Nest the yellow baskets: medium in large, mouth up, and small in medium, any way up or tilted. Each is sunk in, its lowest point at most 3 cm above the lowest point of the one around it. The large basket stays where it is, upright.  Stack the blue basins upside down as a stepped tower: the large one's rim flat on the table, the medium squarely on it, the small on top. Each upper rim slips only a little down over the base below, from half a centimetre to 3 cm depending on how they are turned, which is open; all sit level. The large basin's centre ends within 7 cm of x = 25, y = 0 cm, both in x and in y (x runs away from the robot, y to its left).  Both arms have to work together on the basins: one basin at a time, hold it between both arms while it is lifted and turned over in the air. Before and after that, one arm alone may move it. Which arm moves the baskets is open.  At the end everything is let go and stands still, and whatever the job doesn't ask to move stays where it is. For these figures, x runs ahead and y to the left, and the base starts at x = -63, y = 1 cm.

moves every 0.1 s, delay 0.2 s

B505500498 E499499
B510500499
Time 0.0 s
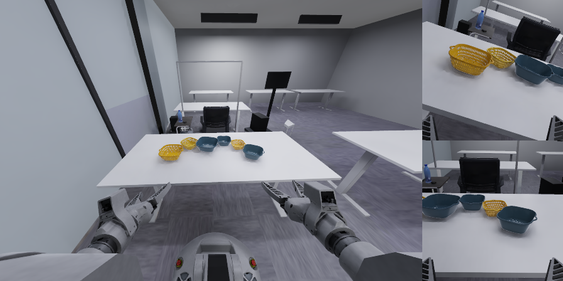C530 R570603337502531595600499498119e552565175 L439606336502537593595472509119e457563173 E500530

B515500499
B519500500
B521500500
B522500500
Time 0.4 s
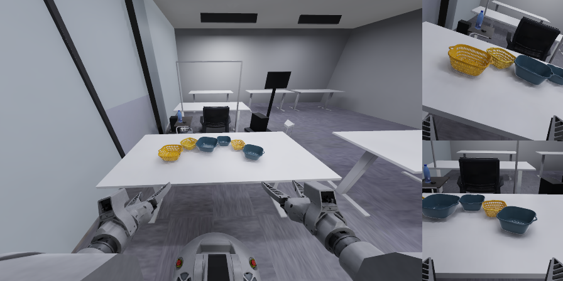C530 R570603338502531595600499498119e552565176 L439606337502537593595472509119e457563174 E500530

B522500500
B522500500
B522500500
B522500500
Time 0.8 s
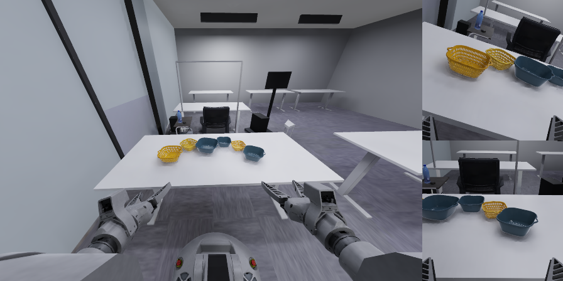C530 R571603338503531595600499497119e552564176 L440606339503537593596472508119e457563175 E500530

B522500500
B522500500
B522500500
B522500500
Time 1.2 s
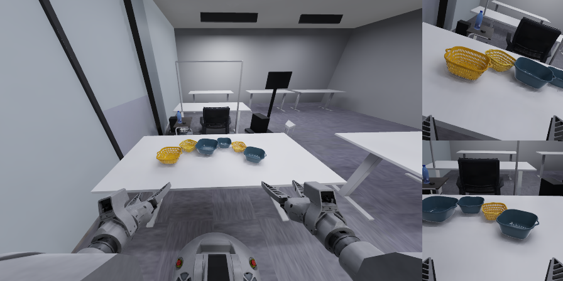C530 R570603339503531595600499497119e551565177 L439606339502537593596472509119e457563176 E500530

B522500500
B522500500
B522501500
B522501500
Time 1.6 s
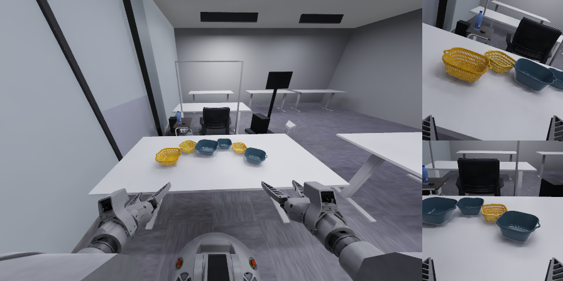C530 R570600338503531595600499497119e550562175 L439604338503537593596472508119e456561174 E500530

B522501500
B522501500
B522501500
B522501500
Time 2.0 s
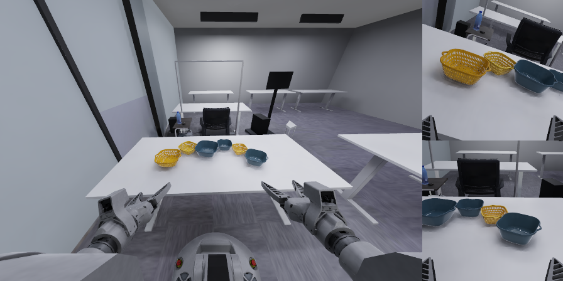C531 R569604336503531595600499497119e551566174 L438608336502537593595472509119e456565173 E500530

B522501500
B522501500
B522501500
B522501500
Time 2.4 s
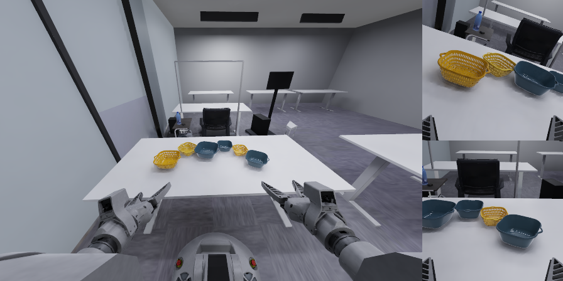C530 R571602336504531595600499497119e551563174 L440605337503537593596472508119e456562173 E500530

B522501500
B522501500
B522501500
B522501500
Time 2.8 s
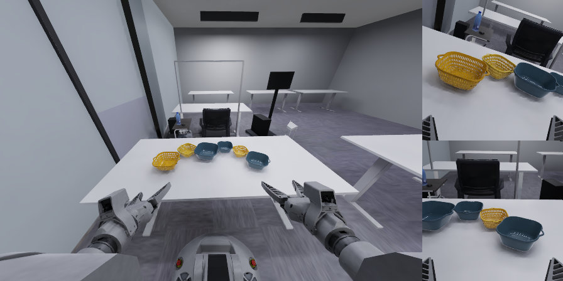C530 R573597339502531595600499498119e556559176 L442600337501537593595472510119e461557174 E500530

B522501500
B522501500
B522501500
B522501500
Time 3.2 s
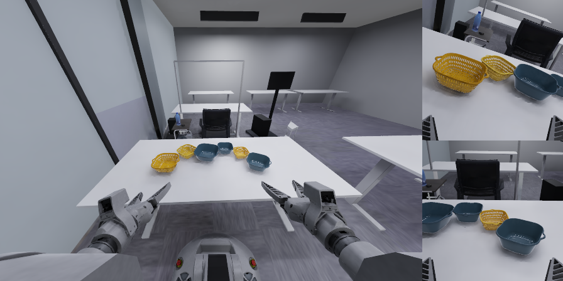C531 R570606337502531595600499498119e553567175 L439609335501537593595472510119e458566172 E500530

B522501500
B522501500
B522501500
B522501500
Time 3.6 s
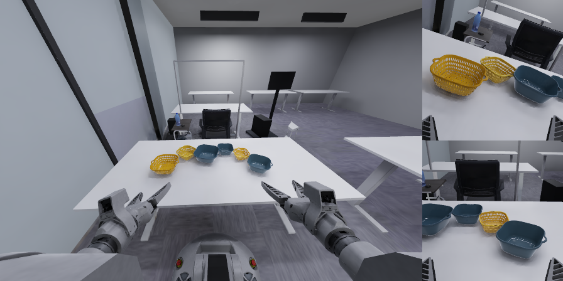C530 R568605340503531595600499497119e549567177 L437608340503537593596472509119e454566176 E500530

B522502500
B522502500
B522502500
B522502500
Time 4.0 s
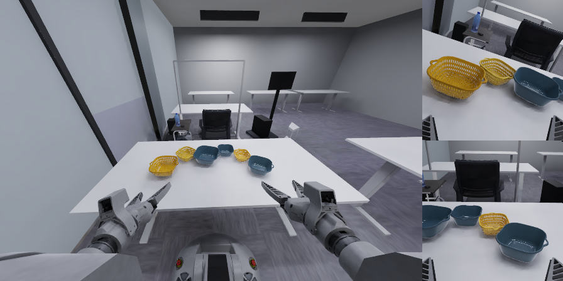C530 R570599339503531595600499497119e552561176 L439602338502537593595472509119e457560175 E500530

B522501500
B522501500
B522501500
B522502500
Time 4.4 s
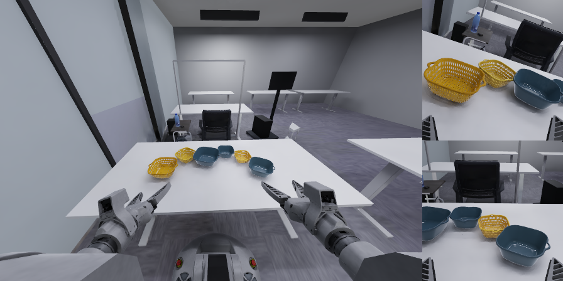C530 R568599343503531595600499498119e550561181 L437602342502537593595472509119e455560179 E500530

B522502500
B522502500
B523502500
B523501500
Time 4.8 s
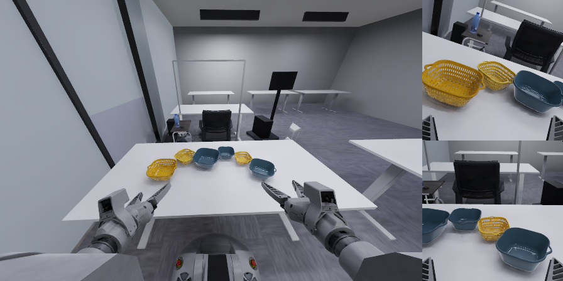C530 R570602339503531595600499498119e551564176 L439605338502537593595472509119e456563175 E500530

B523501500
B522501500
B522502500
B522502500
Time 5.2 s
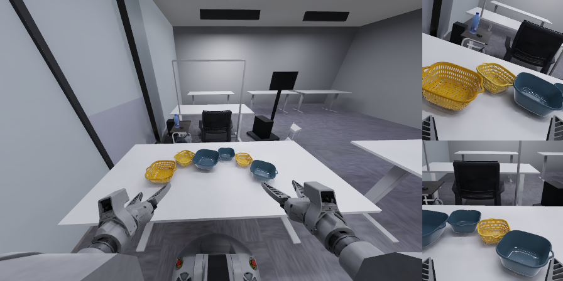C530 R569603337502531595600499498119e551565175 L438606336502537593595472510119e456563172 E500530

B522502500
B522502500
B522501500
B522501500
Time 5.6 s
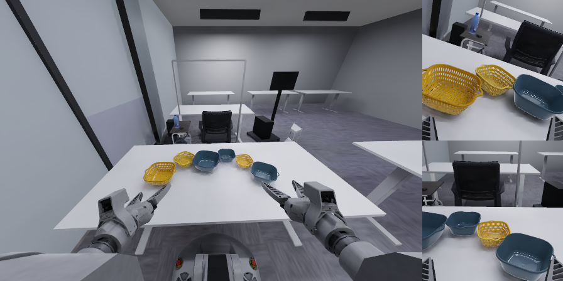C530 R569603338502531595600499498119e551565176 L438606337502537593595472510119e456564174 E500530

B522501500
B522502500
B522502500
B522502500
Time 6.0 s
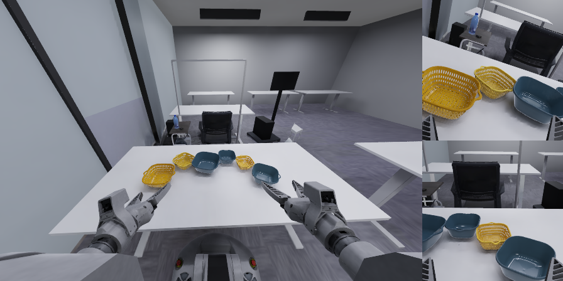C530 R570602337502531595600499498119e552564175 L439605336502537593595472509119e457563173 E500530

B522502500
B522501500
B522501500
B522501500
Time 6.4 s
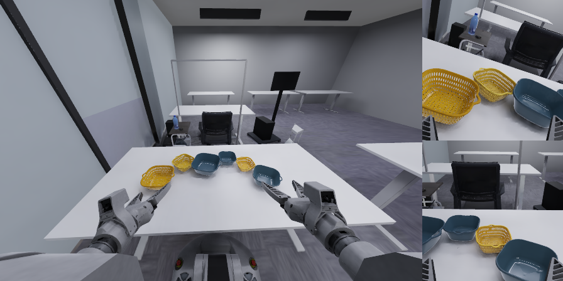C530 R568602336504531595600499496119e548564174 L437605337503537593596472508119e453563173 E500530

B522501500
B522502500
B522502500
B522502500
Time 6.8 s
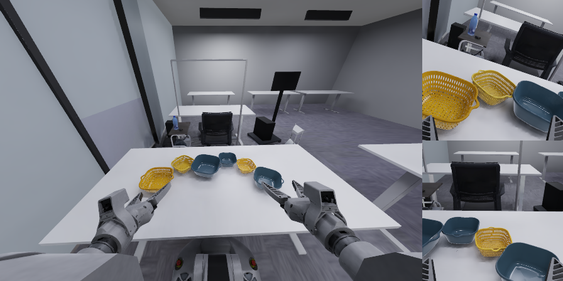C530 R571606333502531595600499498119e553568171 L440609332502537593595472509119e458567169 E500530

B522502500
B522502500
B522501500
B522501500
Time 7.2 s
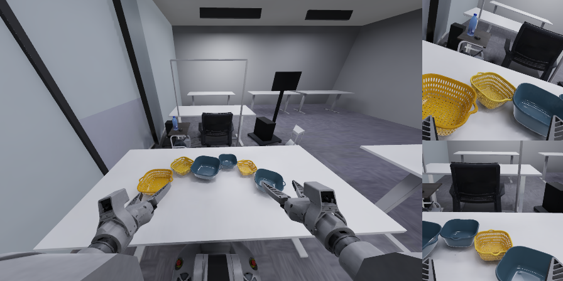C530 R569604338503531595600499497119e550565175 L438607337503537593596472509119e455564174 E500530

B522501500
B522502500
B522502500
B522502500
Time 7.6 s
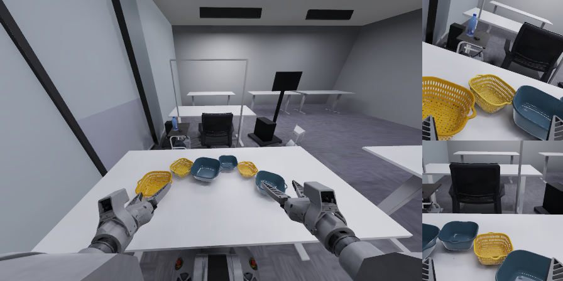C530 R570605339503531595600499498119e552566176 L439608338502537593595472509119e457565174 E500530

B522502500
B522501500
B522501500
B523501500
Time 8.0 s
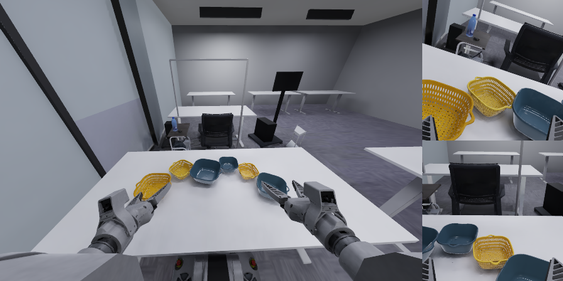C530 R570603338503531595600499497119e551565176 L439606338503537593596472509119e456563174 E500530

B523502500
B523502500
B522502500
B517502500
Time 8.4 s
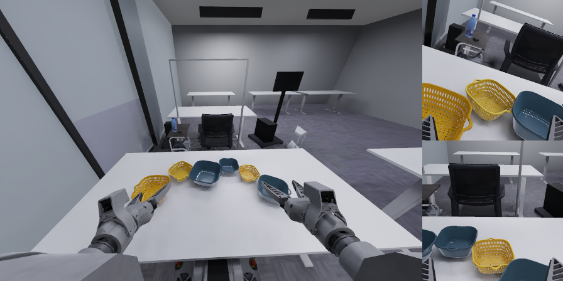C530 R570601339502531595600499498119e552563176 L439604338502537593595472510119e457562174 E500530

B512501500
B507501500
hold
hold
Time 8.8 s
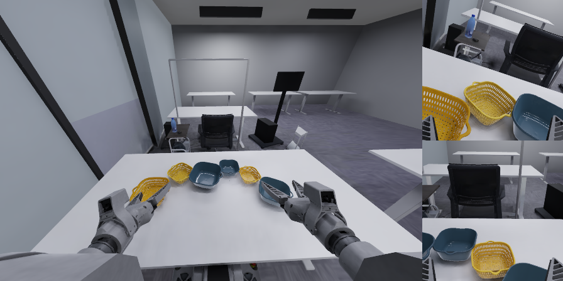C531 R571603335503531595600499497119e553564173 L440606335502537593595472509119e458563171 E500530

hold
hold
E500606
E500606
E500562
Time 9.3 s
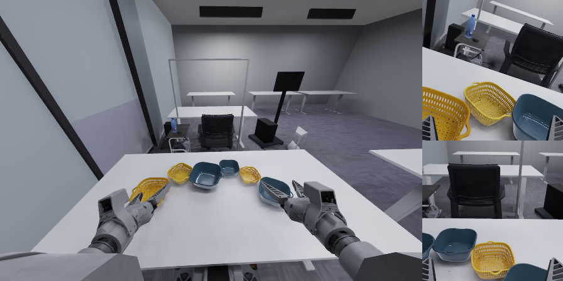C531 R571603335503531595600499497119e553564173 L440606334502537593595472509119e458563171 E500535

E500514
hold
hold
R499501502500498496500 L500502504499503503500
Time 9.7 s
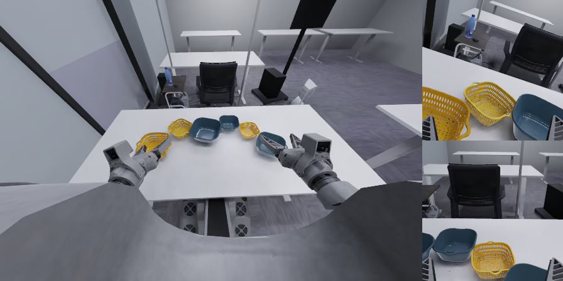C551 R569595332502531595600499498119e553558169 L438598330502537593595472510119e454558168 E500550

R499503504499496492500 L501505509497507506500
R497507508498493483462 L503509520495515511460e444539526
R496509512497490476462 L505511529493521516460e423549544
R491510516496485470460 L508514538493528520462
R491510519496483466482 L509516544493533522486
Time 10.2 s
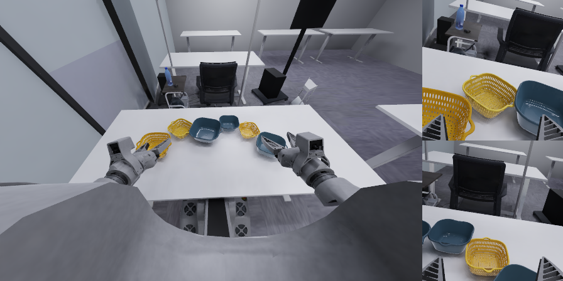C551 R569598334501534594597476507077e564562173 L438604336511547588599487494075e437566179 E500550

R489510521497481465493 L505517546494535522495
R490511521497480465500 L502517545496536522500
R491513521496480465500 L499519544498537521500
R492512521496480465500 L499519544499538520500
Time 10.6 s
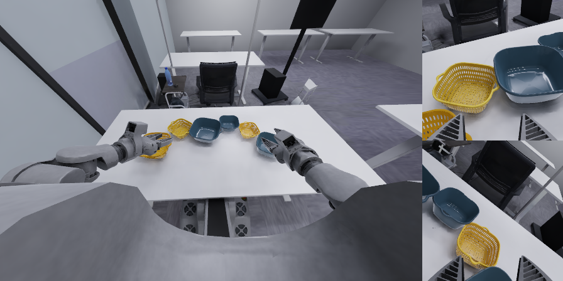C551 R566604342496540592569435531058e592569188 L443613352535561571585511448059e401569209 E500550

R494510522497479465500 L496519545501538517500
R496508524498478465500e555477573 L493516547503538515500
R497508524499477465500e541473566 L492515546505531512500
R497508524499477466500 L491509550507525509500
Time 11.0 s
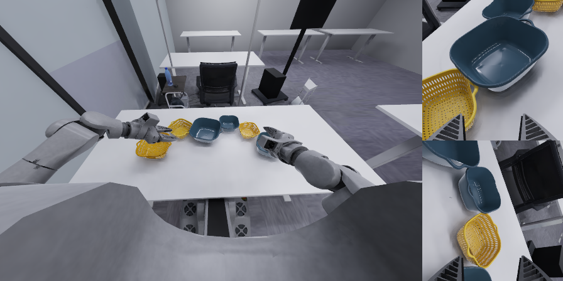C551 R562617354491549587519416550058e617572219 L448634370554573542540522411059e382560247 E500550

R495508524498476466500 L500510542506517504500
R497504528499476467500e508491534 L506510536505509501500
R496503529500476468500e502499523 L509514520502504500500
R494512521498475469500 L509512512
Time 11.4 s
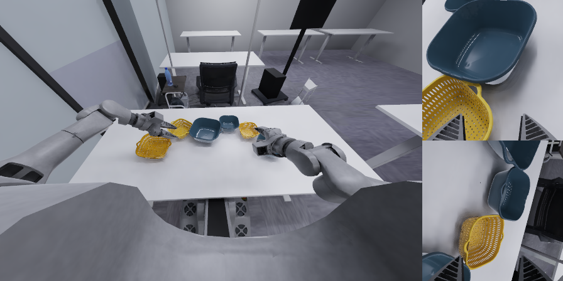C551 R560615357488557581462422549058e628557234 L447637377557576532514530406059e386552263 E500550

R494509523498474469500 L505507505e502499508
R496509523498474469500e494511522 L503502501e499495504
R495508524499473470500e491516523 L499497502
R493512520498472471500
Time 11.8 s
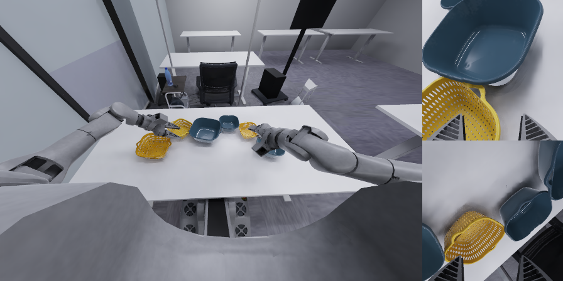C551 R558621365487566574418451529058e628558244 L449640380557576532513530406059e388555268 E500550

R494512521498472472500 L502499500
R495507525499472472500 L502500499
R494507525499472474500e482514539
R493507525499472475500e481512539
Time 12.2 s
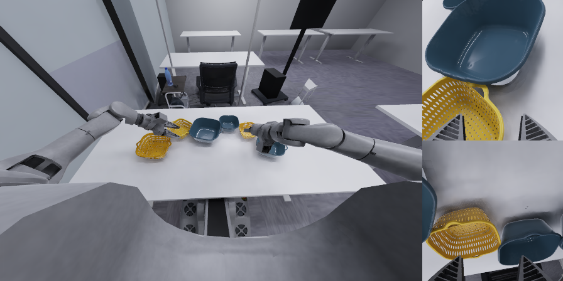C551 R556629371488574566401491492058e624563256 L449640381557575532513531406059e388554269 E500550

R495518521498478480500
R497519523499483484500
R499522520500489490500 Le498494501
R500523517500494496500 Le498494502
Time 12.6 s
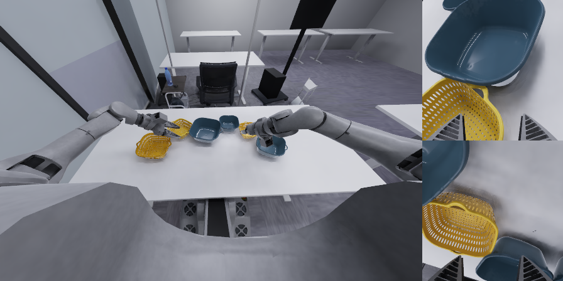C551 R554636380490579561410519460058e617567268 L449640380557575532513531406059e388554269 E500550

R501520511 L498496503
R500514508 L501498502
R499506504
R499502501
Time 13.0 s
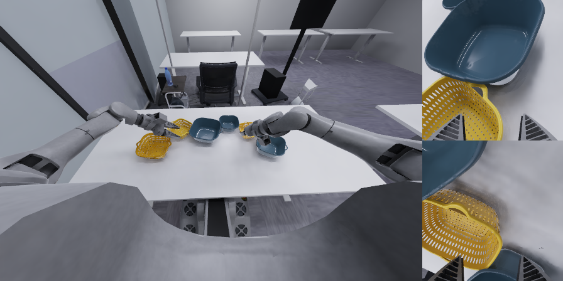C551 R555644385490579560413522455058e614569271 L449640380557575532513530406059e388553269 E500550

hold
hold
hold
hold
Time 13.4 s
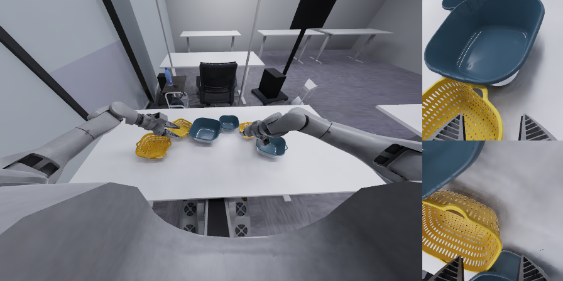C551 R555644385489579560413522455058e614570271 L449640380557575532513530406059e388553269 E500550

L502504499500499500500
L504509499500498500500
L507518499499497500500
L509524500499497501500
L507525503
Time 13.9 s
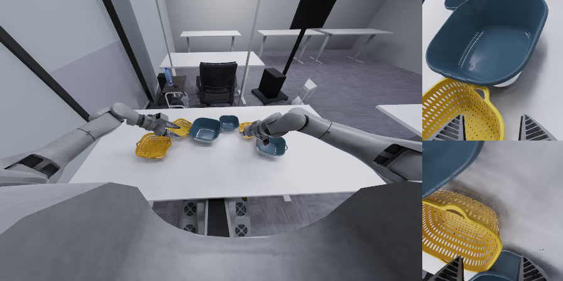C551 R555644385489579560413522455058e614570271 L451642381557575534515531406059e388554269 E500550

L505524505
L504515506
L503509505
L500505503501500500460
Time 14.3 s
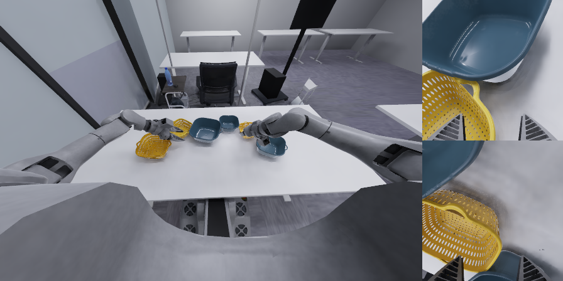C551 R555644385489579560413522455058e614570271 L454651383556576534517530406059e391558271 E500550

L500502502500500500460
L499502500500500501461
L499502499500500501485
L499503498499500501493
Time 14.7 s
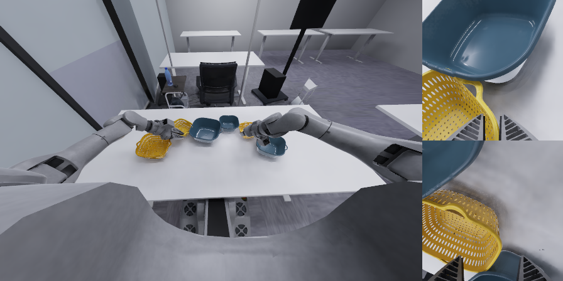C551 R555644385489579560413522455058e614570271 L454652384556575535517531406008e392559272 E500550

L498503498499500501494
L498503498499500501494
L498503498500500501494
L497501499
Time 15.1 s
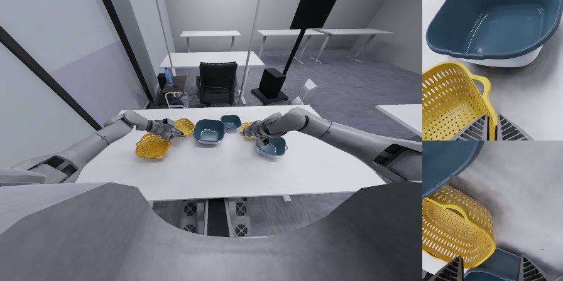C551 R555644385489579560413522455058e614570271 L454652384556575535517531406007e392559272 E500550

L496500501
L492498503
L490496506
L490487507
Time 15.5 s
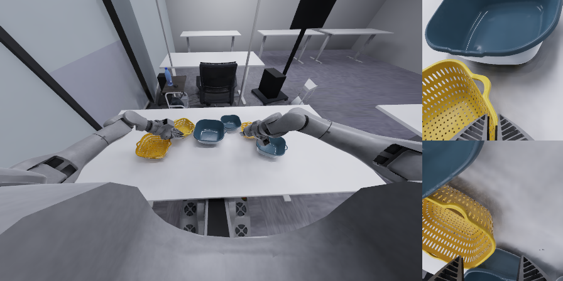C551 R555644385489579560413522455058e614570271 L453652384555576535517531406007e392558273 E500550

L492479508
L495465508
L498456506
L500457504
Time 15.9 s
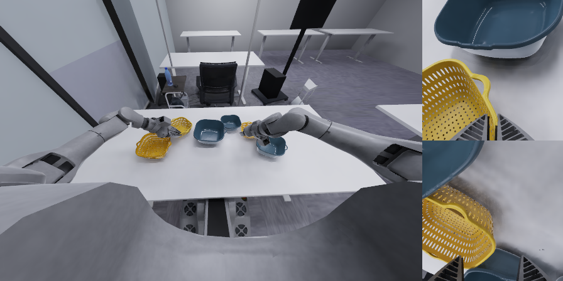C551 R555644385489579560413522455058e614570271 L448646385555576534516530406006e390555273 E500550

L501460502
L502469502
L502478502
L503487502
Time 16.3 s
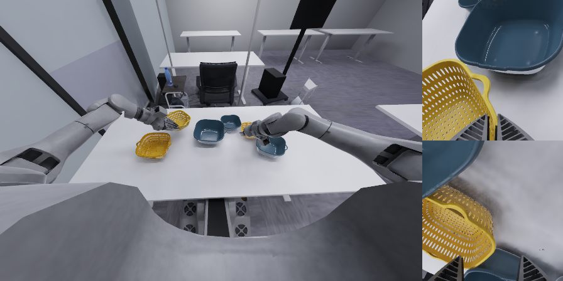C551 R555644385489579560413522455058e614570271 L448632386555576534516531406006e387551271 E500550

L502492503
L503494502
L503495502
L503495502
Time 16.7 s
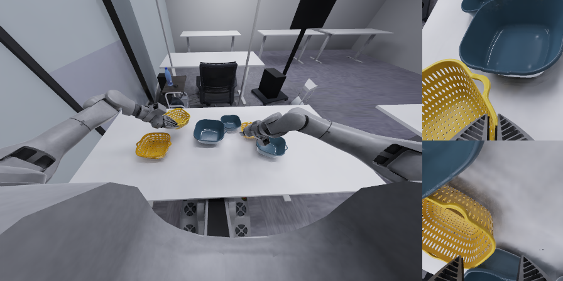C551 R555644385489579560413522455058e614570271 L448630386554576534516531406006e387549271 E500550

L503495502
L502496502
L501497502
L501498501
hold
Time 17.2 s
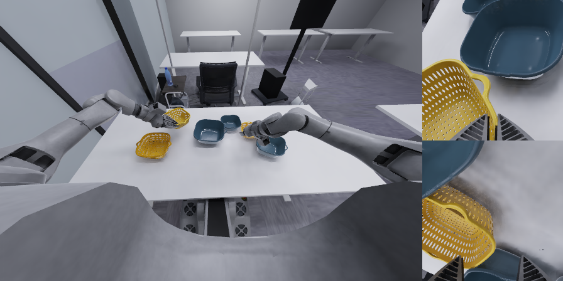C551 R555644385489579560413522455058e614570271 L448629386555576535517531406006e387549271 E500550

hold
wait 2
L496499494500496499495
L492498489500492499495
L481504472499484500495
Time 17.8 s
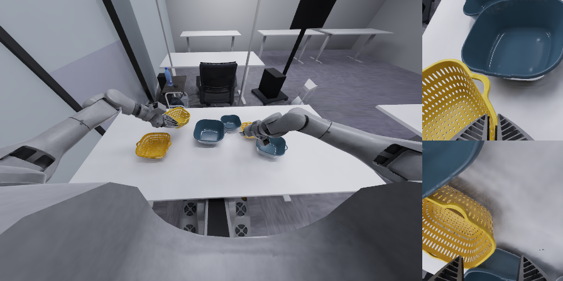C551 R555644385489579560413522455058e614570271 L448627387556574537519532407006e385548267 E500550

L475505460499478500495
L469516440496473500495
L466520429495469499495
L466525426495467499495e504526415
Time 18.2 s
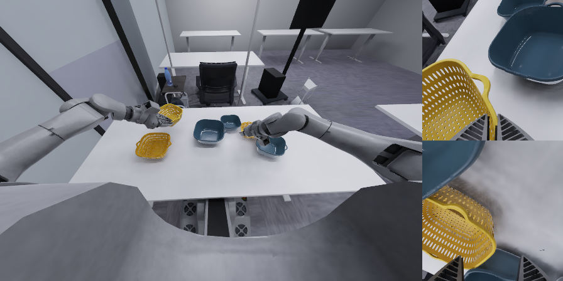C551 R555644385489579560413522455058e614570271 L439619381544570555545536418006e381545248 E500550

L465529424494466498495e514540415
L477540439494477497495
L486534466498485498495
L491535484499492500495
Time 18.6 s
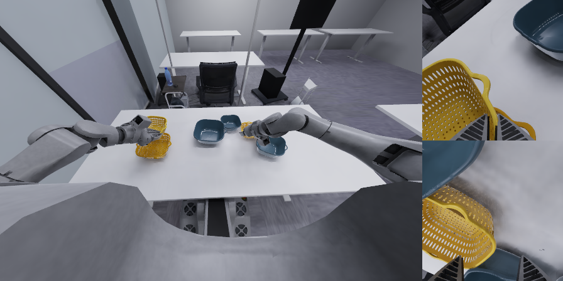C551 R554644385489579560413522455058e614570271 L427626360521571567575532442006e383551224 E500550

L497538492
L496532499
L496526500
L496516501
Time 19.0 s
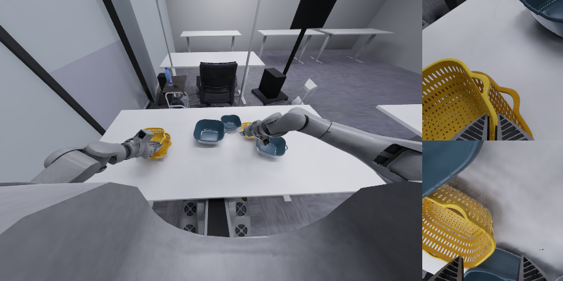C551 R555644385489579560413522455058e614570271 L425640355518572567579531446006e386556219 E500550

L497511501
L495505503500499501515
L492500504500499501515
L493500502500500500512
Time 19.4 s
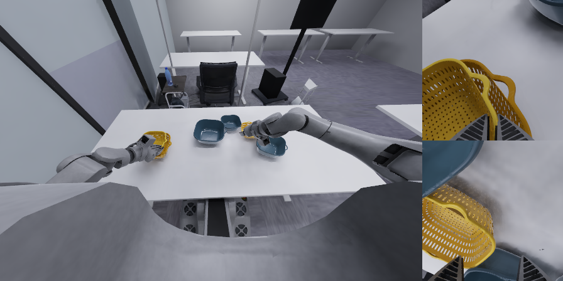C551 R555644385489579560413522455058e614570271 L425644356517572567579531447008e386558219 E500550

L496502500
L499503498
L499503498
L499503498
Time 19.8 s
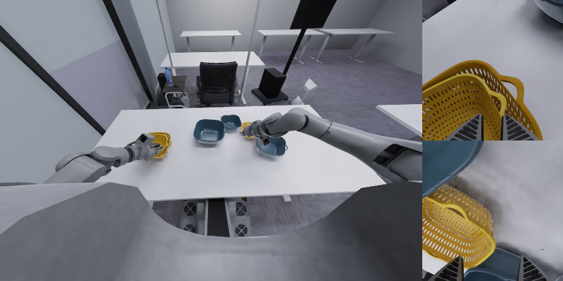C551 R555644385489579560413522455058e614570271 L423644357517571568579531447019e386558220 E500550

L500502498
L500501498
hold
hold
